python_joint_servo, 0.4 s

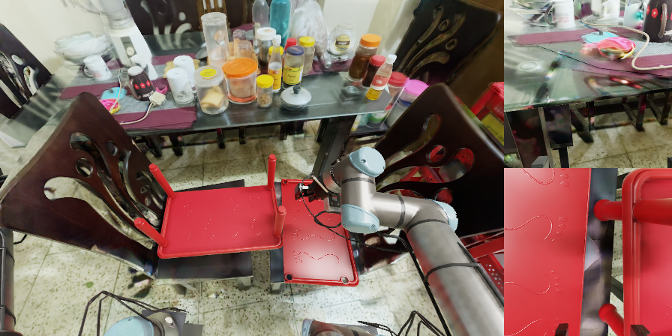R joints 82 -103 121 -116 -69 -8, 442 -163 226, 18 33 -93, -6 94 32, 50. L joints 139 -100 113 -150 -130 -148, 374 703 436, 85 1 -52, 0 -100 -2, 87. Camera 61 -20 909, 60 6 -80, 6 -100 -3
right.servo_j([1.427, -1.790, 2.109, -2.031, -1.211, -0.145])
right.gripper.move(0.050)
left.servo_j([2.433, -1.744, 1.964, -2.620, -2.273, -2.585])
left.gripper.move(0.087)

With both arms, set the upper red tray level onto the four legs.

right.servo_j([1.522, -1.394, 1.797, -2.038, -1.461, 0.808])
right.gripper.move(0.039)
